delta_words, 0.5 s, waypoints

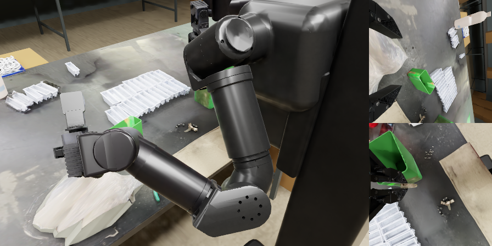R 66 539 1131, 4 100 8, -97 6 -26, 12. L -267 535 638, -23 59 77, 96 0 28, 103. Camera 740, 0 58 81, 100 0 0

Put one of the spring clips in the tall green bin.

R right 33 up 52 away 68 tipaway 3 ccw 12 tipright 1 close 12
